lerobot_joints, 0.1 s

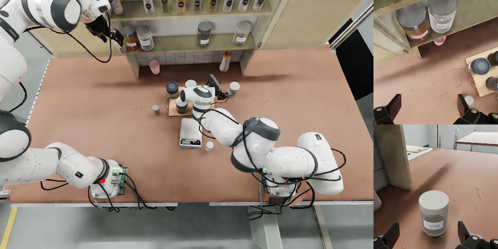R joints 93 61 -54 -97 -14 114 119, 528 -227 118, 42 -80 -43, -88 -47 0, 84. L joints -32 -10 15 -106 2 111 2, 557 375 475, 24 -9 -97, -34 -94 0, 84. Camera -92 24 1048, 36 1 -93, -1 -100 -1
{"right_j1.pos": 93.2, "right_j2.pos": 61.1, "right_j3.pos": -53.9, "right_j4.pos": -97.2, "right_j5.pos": -13.7, "right_j6.pos": 114.1, "right_j7.pos": 118.6, "right_grip.pos": 100, "left_j1.pos": -32.3, "left_j2.pos": -9.6, "left_j3.pos": 14.9, "left_j4.pos": -105.6, "left_j5.pos": 2.4, "left_j6.pos": 110.6, "left_j7.pos": 1.9, "left_grip.pos": 100}

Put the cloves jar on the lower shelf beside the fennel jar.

{"right_j1.pos": 91.6, "right_j2.pos": 62.7, "right_j3.pos": -53.4, "right_j4.pos": -98.9, "right_j5.pos": -13.6, "right_j6.pos": 117.8, "right_j7.pos": 119.3, "right_grip.pos": 100, "left_j1.pos": -32.3, "left_j2.pos": -9.6, "left_j3.pos": 14.9, "left_j4.pos": -105.6, "left_j5.pos": 2.4, "left_j6.pos": 110.6, "left_j7.pos": 1.9, "left_grip.pos": 100}
